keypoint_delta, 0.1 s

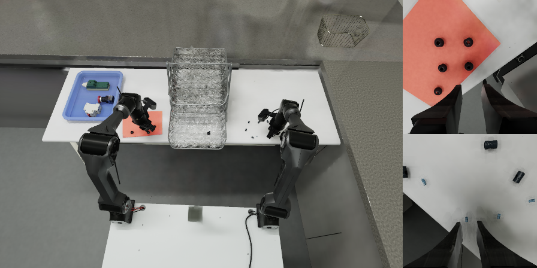R 353 950 527, -1 100 1, 64 0 77, 17. L -260 895 524, 1 100 4, 78 1 -63, 27. Camera 978, 0 88 48, 100 0 0

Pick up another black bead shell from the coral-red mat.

R500500500503500503497500496 L491531509497500486495501497
